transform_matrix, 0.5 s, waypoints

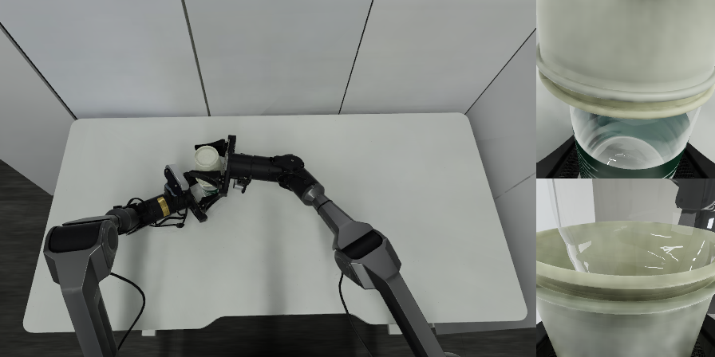R 469 189 166, 10 99 6, -99 11 -1, 59. L 461 170 43, 52 -81 -28, -84 -54 2, 61. Camera 73 31 918, 42 -1 -91, 0 -100 1
right matrix: 0.014 -0.994 0.105 0.469 0.056 0.105 0.993 0.189 -0.998 -0.008 0.057 0.166; gripper: 0.059
left matrix: 0.168 -0.840 0.516 0.461 -0.221 -0.542 -0.811 0.170 0.961 0.023 -0.277 0.043; gripper: 0.061

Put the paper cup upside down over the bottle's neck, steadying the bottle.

right matrix: 0.009 -0.995 0.096 0.467 0.057 0.096 0.994 0.189 -0.998 -0.003 0.057 0.153
left gripper: 0.058
